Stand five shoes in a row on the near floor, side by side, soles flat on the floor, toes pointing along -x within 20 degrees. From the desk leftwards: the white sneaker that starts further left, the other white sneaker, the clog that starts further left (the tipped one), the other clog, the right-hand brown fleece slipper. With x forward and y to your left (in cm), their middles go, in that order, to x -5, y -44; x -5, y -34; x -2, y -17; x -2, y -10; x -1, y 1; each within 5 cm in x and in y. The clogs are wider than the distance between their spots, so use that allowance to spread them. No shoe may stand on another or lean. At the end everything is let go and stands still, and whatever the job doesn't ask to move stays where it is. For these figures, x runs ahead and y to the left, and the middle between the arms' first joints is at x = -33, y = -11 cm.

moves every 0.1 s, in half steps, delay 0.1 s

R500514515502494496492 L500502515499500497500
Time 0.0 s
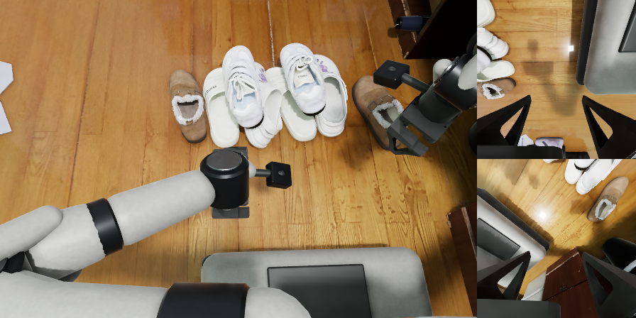C567 R584648324498600501570501572089e632571273 L504677305502600498502498400089e448590253

R502524529504488491492 L499508528
R498544530501482487481 L498512549499498493484
R503554528501482483486e466512533 L504516554496498489484
R503552523501484483493e460496526 L501516553496496489493e512512527
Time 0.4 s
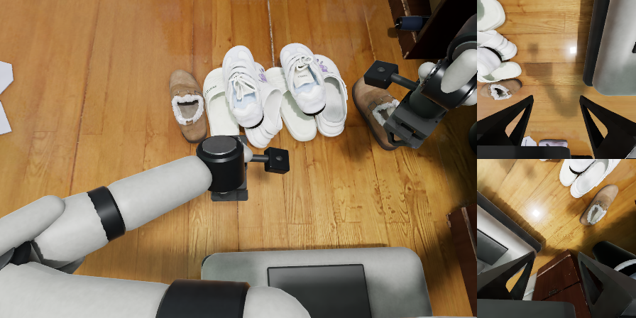C567 R584654330505600505562493578070e630575277 L504677314505600500502500400076e449592256

R500540524504480486487 L504518550496498489489e512514527
R496530533509478491487 L504516561500498489488
R504544521505478489493 L506512570503498488494
R500534504498488495500e479496508 L504514530499498493500
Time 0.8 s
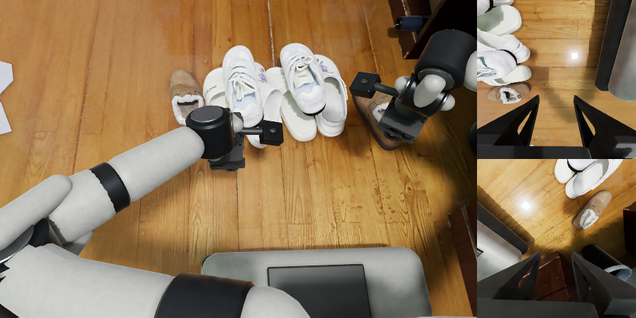C567 R586662336515598511549483585053e625577282 L504679329513599502503501400060e451595262

R503530503496486500500e481486503 L506520527497498492496
R507520518500480500500 L506520544496498489495
R513522525503476499500 L502520564499496488500
R509516510498486499500 L504514535499498493500
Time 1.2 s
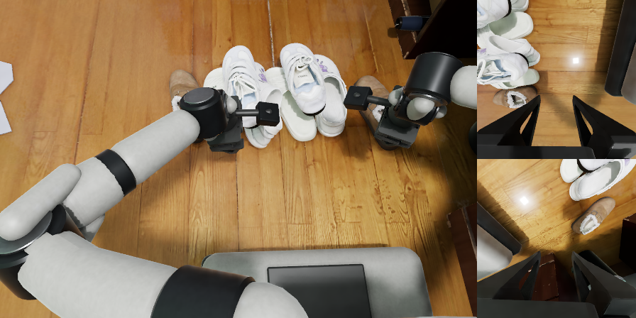C567 R586671337514598511538484591053e623576282 L504681339519598502505501400056e453600266

R509514509497486503500 L507518529497500492500
R511512516498480505500 L506520546499500488500
R519516515496478505500 L500522564501496487500
R516508509497488501500 L502516536501498494500
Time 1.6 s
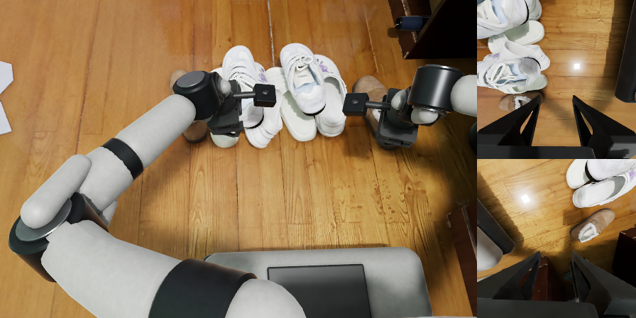C567 R587675339509599511524487596053e623576282 L505683350527596503506502400055e456606271

R519502511499490502500 L506518525499500493500
R517502512498486505500 L506518531500500491500
R525504509496488505500 L501520533499496493500
R523500508497492503500 L500516524498498495500
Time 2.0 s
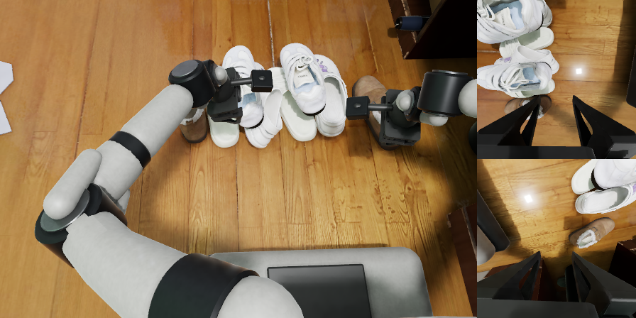C567 R588678340505599509514490598053e623575281 L506685358532595505507503400055e460610275

R516498507499492502500 L505514518498500495500
R515498507499494502500 L501514513
R516498503497496501500 L499514508499500497500
R516496503497496501500 L500514504
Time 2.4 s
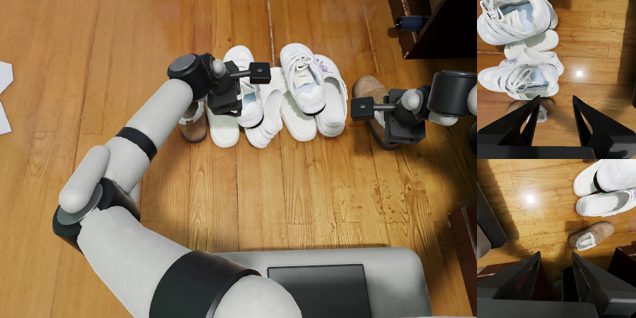C567 R589678341501600508509492599053e625575280 L507686363536593506508503400055e463613277

R516496503 L498514504499498497500
R515496505500498500500 L498514504
R515496505500496500500 L498512504
R516496503497496501500 L498512504498500499500
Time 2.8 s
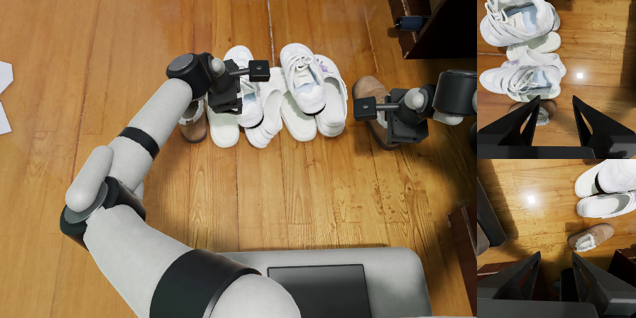C567 R590679341499600507506493600053e625575279 L507687365537593506508503400055e464615278

R516496503 L501510503
R514494504 L498510499
R510494502 L498508495
R510496502 L496508494
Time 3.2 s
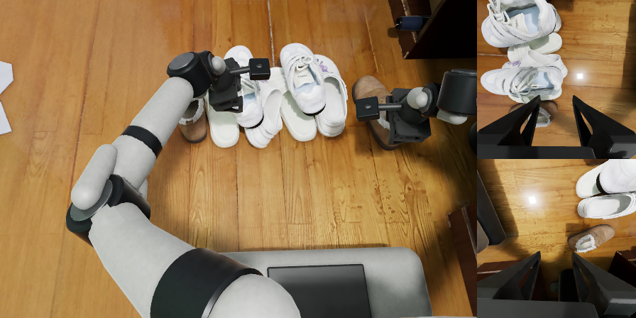C567 R591679342498600506504494600053e626575279 L508687366538592506508503400055e465615279

R510496502 L494508495
R507496503 L494508495
R505496502 L495506496
R502498501 L497504497
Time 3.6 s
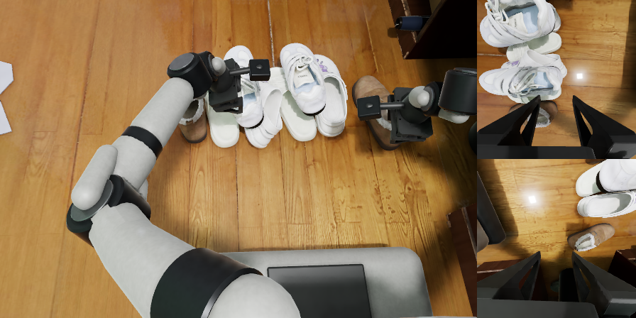C567 R592678342499600506504494600053e626575278 L508688366538592506508503400055e465616279

hold
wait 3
L502516501
L505532504
L515556507499498502500
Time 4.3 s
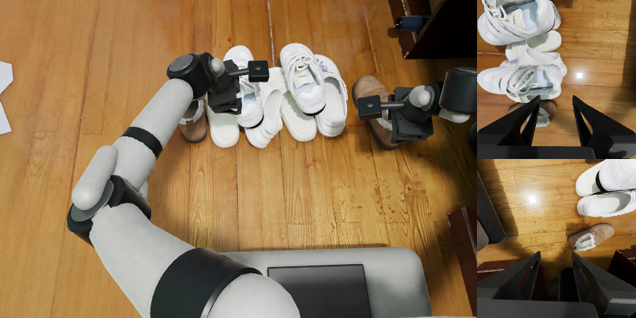C567 R592678342499600506504494600053e626575278 L507690366537593505508502400055e466617279

L525566507499500502500
L531560509
L529550509
L525534509
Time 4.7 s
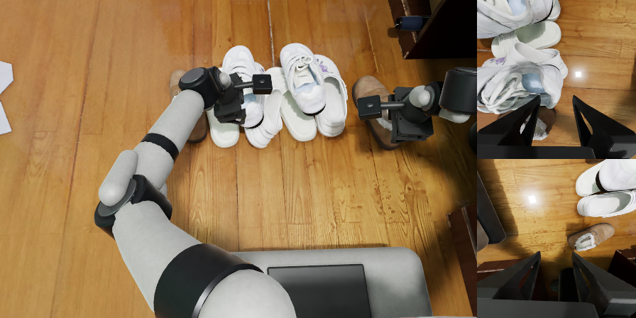C567 R592678342499600506504494600053e626575278 L509703366536593503508500400055e472622282

L520524509
L512510508503500499460
L506500507503498499460
L504496506503498499460
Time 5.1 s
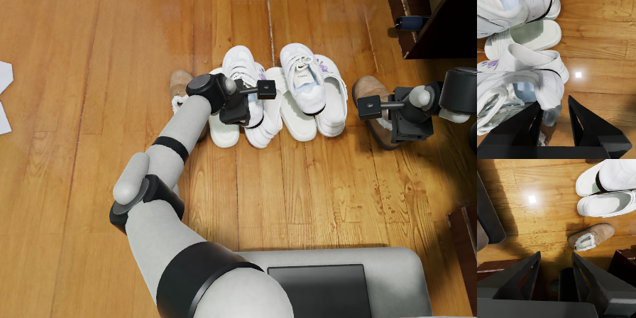C567 R592678342499600506504494600053e626575278 L512708366536593503508500400031e475625283

L503496508503500499479
L505494509503500499482
L506488511504500500482
L504488511504500500482
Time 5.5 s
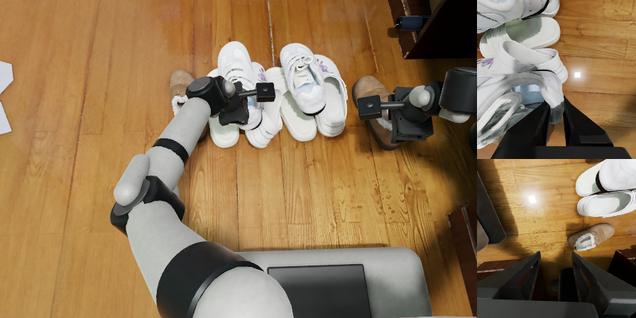C567 R592678342499600506504494600053e626575278 L512709365536593502509499400019e475626283

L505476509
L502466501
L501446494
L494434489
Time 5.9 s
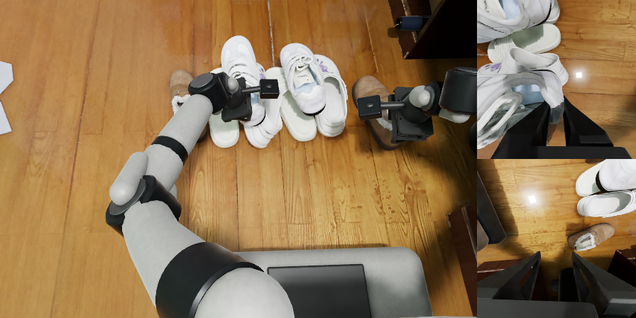C567 R592678342499600506504494600053e626575278 L513704366536593504507501400015e473624282

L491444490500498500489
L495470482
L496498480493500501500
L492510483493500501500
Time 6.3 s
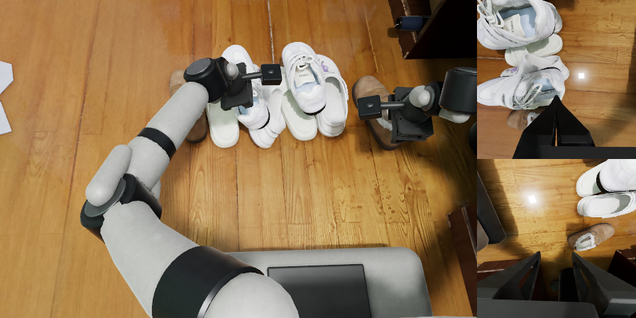C567 R592678342499600506504494600053e626575278 L513692366536593507508505400000e468618280

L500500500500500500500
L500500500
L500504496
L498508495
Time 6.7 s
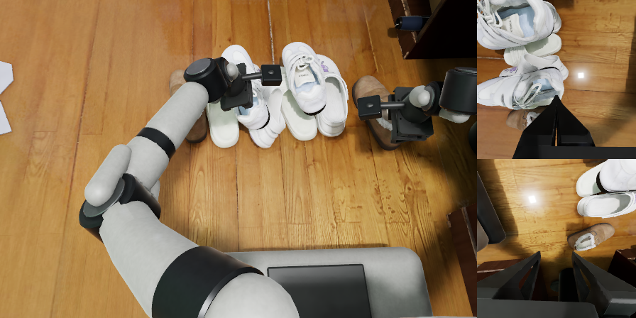C567 R592678342499600506504494600053e626575278 L513692366536593507508505400000e468618280

L496506494
L496508494
L491510491499496497540
L488512488501492494540
L485516485504488491540
L484520482503488488526
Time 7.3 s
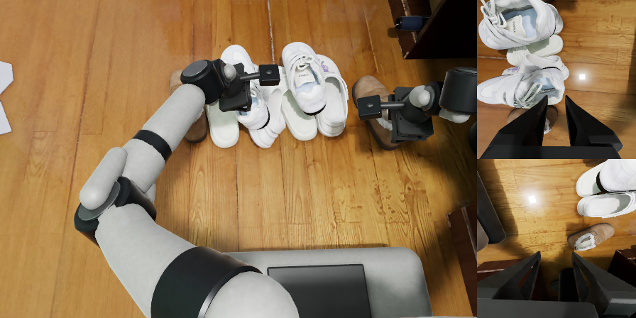C567 R592678342499600506504494600053e626575278 L512691366538592511511507401036e466618279

L482520481502490490513
L484516486501492492500
L492512488501494494500
L497508492500496496500
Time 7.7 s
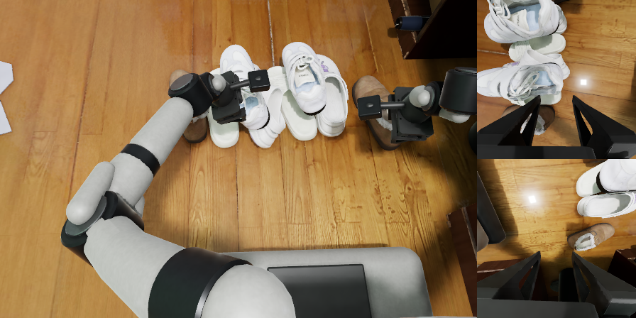C567 R592678342499600506504494600053e626575278 L509694364542589516518509402055e462620275

L497508492500496496500
L495508491502494495500
L491510490501494492500
L494512489500496496500
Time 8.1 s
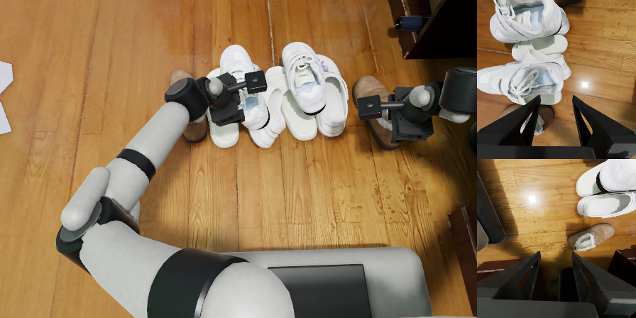C567 R592678342499600506504494600053e626575278 L508694363544588519521510403055e461621273

L495510491
L502506495
L502506495
L502506495
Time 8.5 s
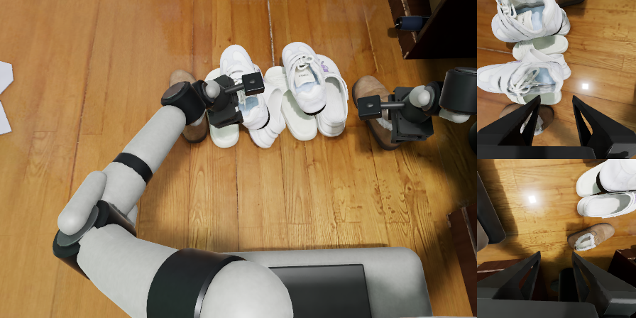C567 R592678342499600506504494600053e626575278 L507694363545587520522511403055e460621272

L501506494
L502504496
L502504496
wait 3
L507514503
L514528504
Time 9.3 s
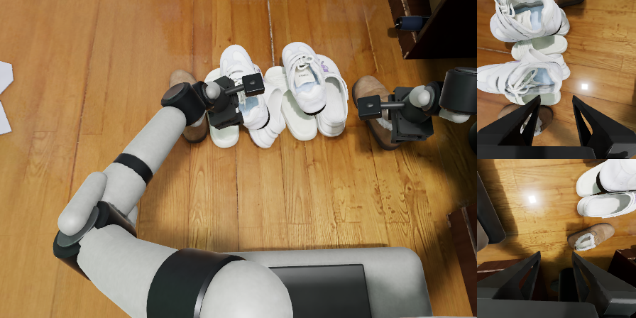C567 R592678342499600506504494600053e626575278 L508695363546587520523510403055e460622272

L524542506
L525544507
L523536508
L518528508
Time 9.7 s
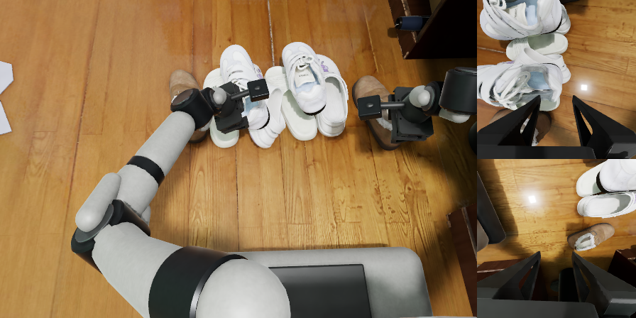C567 R592678342499600506504494600053e626575278 L511703363546587519524509403055e464626274

L515524507
L512520508
L508516506
L506512507
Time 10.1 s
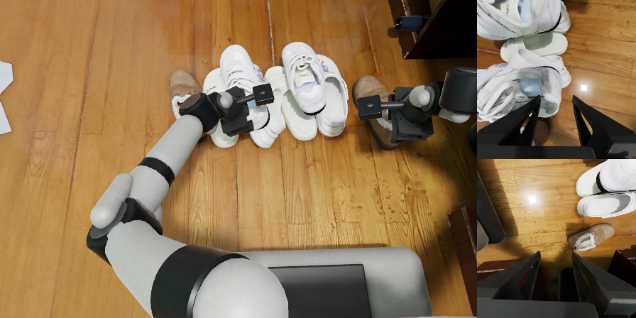C567 R592678342499600506504494600053e626575278 L514707364546587519523509403055e467629275

L506508507
L504508506
L504508506
L502510505
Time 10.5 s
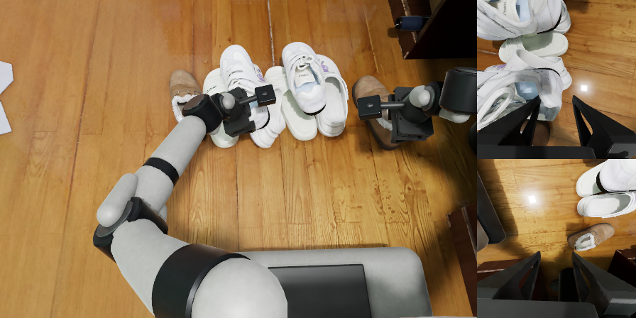C567 R592678342499600506504494600053e626575278 L515709365546587519523509403055e469630276

L503508503
L503506503
L500502504
hold
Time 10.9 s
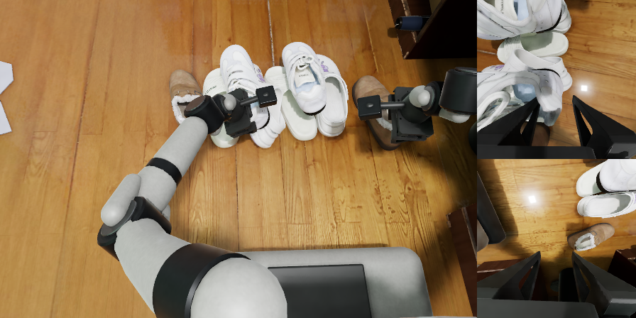C567 R592678342499600506504494600053e626575278 L516711365546587519523509403055e470631276

L498500504
hold
hold
hold
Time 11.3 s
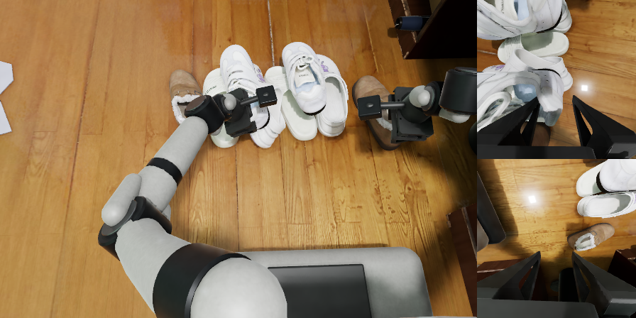C567 R592678342499600506504494600053e626575278 L516711365546587519523509403055e470631276

hold
L500500500500500500460
L500500500500500500460
L500500500500500500460
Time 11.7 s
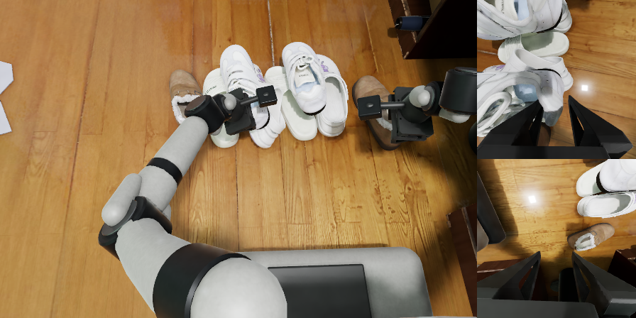C567 R592678342499600506504494600053e626575278 L516711365546587519523509403031e470631276

L500500500498500499478
L502496501501500498481
L502496501501500498481
L499498502500500500481
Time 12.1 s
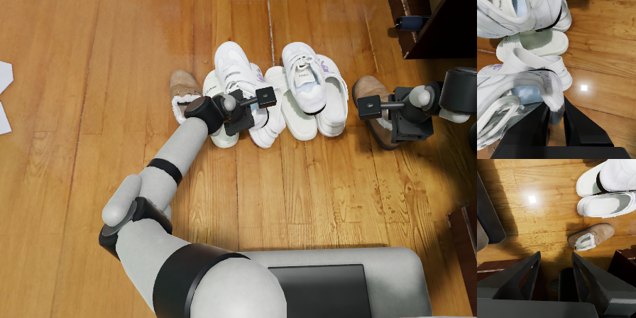C567 R592678342499600506504494600053e626575278 L516711365546587519523509403019e470631276

L501496503
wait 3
L499486497
L498474495
L501452492
L499436493
L496438498
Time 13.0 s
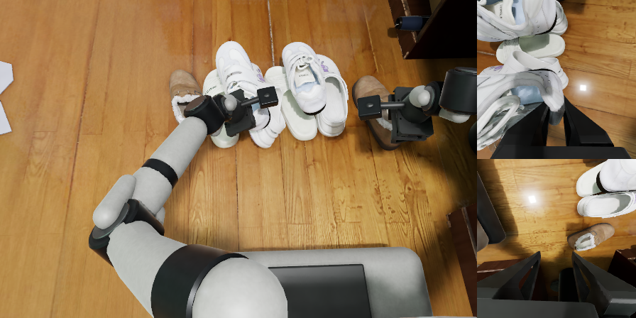C567 R592678342499600506504494600053e626575278 L517707362546587518523508403019e467629275

L496452500
L498476499
L499490502
L499496502
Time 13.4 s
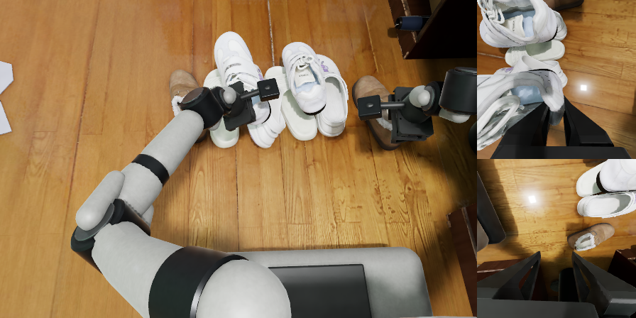C567 R592678342499600506504494600053e626575278 L516699362546587519522509403019e464625274

L498494504
L498494504
L498494504
L500494504
L500496504
L501496503
